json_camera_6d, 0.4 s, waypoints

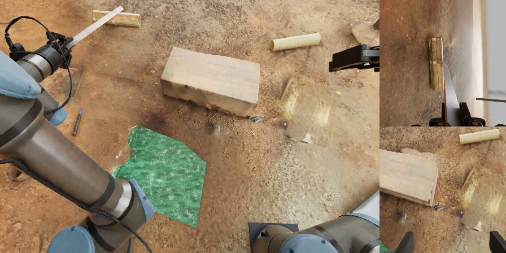R 336 -122 417, 2 -7 100, 100 -1 -2, 88. L -444 -312 750, 11 -70 70, 9 -70 -71, 16. Camera 834, -2 -42 -91
{"right": {"position": [0.336, -0.122, 0.417], "rotation": [-0.007, -0.997, -0.073, 1.000, -0.006, -0.019], "gripper": 0.088}, "left": {"position": [-0.444, -0.312, 0.750], "rotation": [-0.990, -0.141, 0.018, 0.086, -0.697, -0.712], "gripper": 0.016}}

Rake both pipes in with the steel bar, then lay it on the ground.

{"right": {"position": [0.336, -0.122, 0.417], "rotation": [-0.007, -0.997, -0.073, 1.000, -0.006, -0.019], "gripper": 0.088}, "left": {"position": [-0.447, -0.289, 0.737], "rotation": [-0.990, -0.139, 0.019, 0.085, -0.699, -0.710], "gripper": 0.000}}
